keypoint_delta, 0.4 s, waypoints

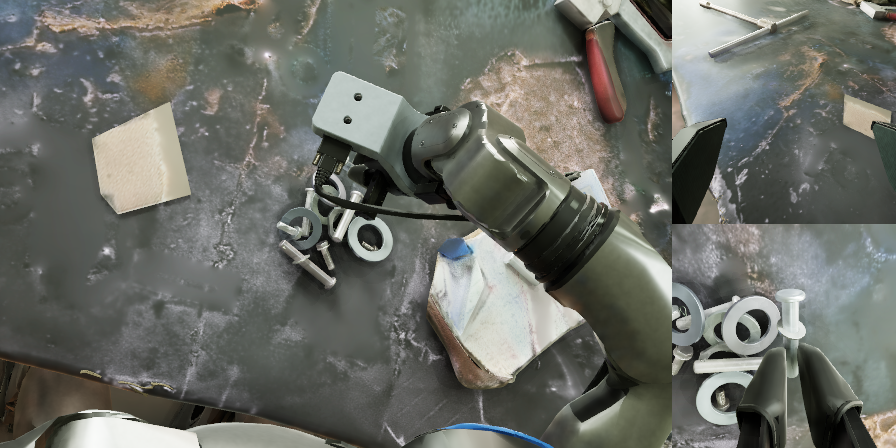R 306 673 123, -12 99 6, 43 0 90, 7. L -66 569 114, 70 28 65, 69 -4 -72, 82. Camera 705, 39 92 10, 92 -39 0

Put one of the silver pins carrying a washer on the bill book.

R503481501505499506499499493 L500500500503499497497500503
